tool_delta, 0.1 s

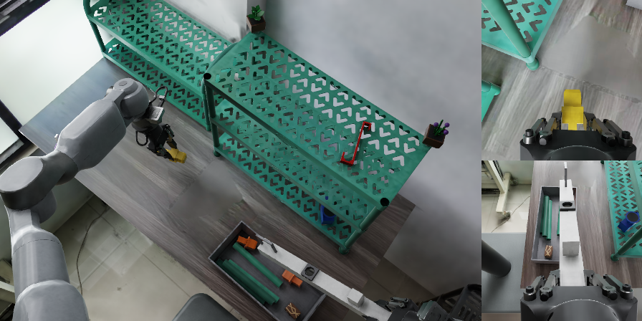R 287 1031 122, -38 88 30, 61 -1 80, 34. L -209 1233 610, 31 94 -9, -31 1 -95, 32. Camera 1320, 0 90 43, 100 0 0

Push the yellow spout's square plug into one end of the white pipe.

R521494520500506501466 L521510482498501506468
